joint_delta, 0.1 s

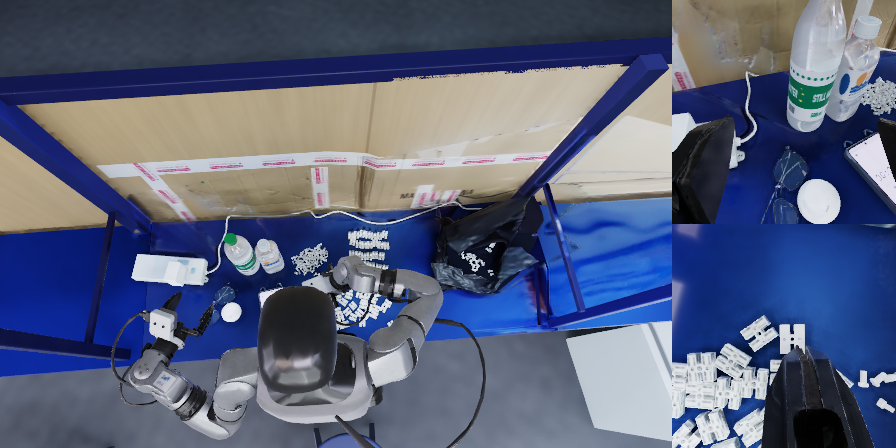R joints -55 -42 65 -22 13 46 51, 189 -12 34, -15 44 -89, 95 31 -1, 0. L joints 17 20 75 -39 -21 46 -80, 163 281 181, 89 -36 -29, -37 -93 4, 80. Camera -34 -40 1026, 40 -2 -91, -7 -100 0

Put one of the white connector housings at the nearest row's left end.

R503498503500500493502520
